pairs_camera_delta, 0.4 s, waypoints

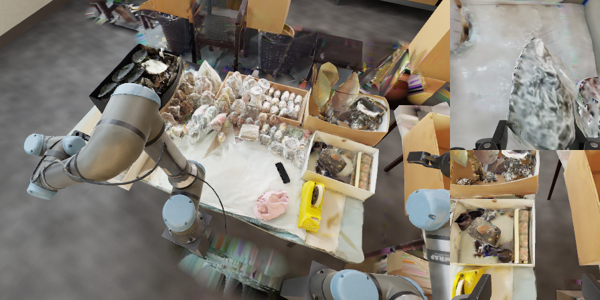R 597 44 709, 19 6 98, 93 31 -20, 87. L -564 44 1110, 32 19 93, 88 30 -36, 58. Camera 1067, 0 -51 -86

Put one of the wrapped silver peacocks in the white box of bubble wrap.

L: position x=+0 y=+11 z=+18 rotation rx=+0.0 ry=+0.2 rz=+0.0 grip=-40
